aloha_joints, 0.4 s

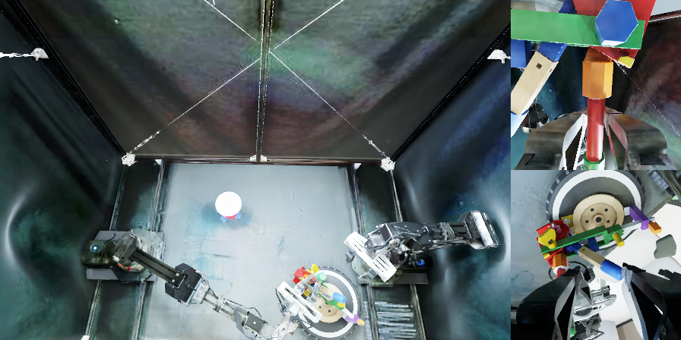R joints 6 -42 30 16 91 150, -82 -295 269, -28 14 -95, -76 -63 13, 42. L joints -27 58 -54 84 78 88, -96 -186 211, 78 -62 -12, 62 78 3, 13. Camera -213 27 1238, 44 -1 -90, 1 -100 2
[-0.466, 1.021, -0.934, 1.466, 1.361, 1.542, 0.20, 0.098, -0.741, 0.517, 0.272, 1.592, 2.619, 0.65]

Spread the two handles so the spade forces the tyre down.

[-0.475, 1.016, -0.929, 1.455, 1.355, 1.570, 0.00, 0.098, -0.741, 0.517, 0.272, 1.592, 2.619, 0.65]
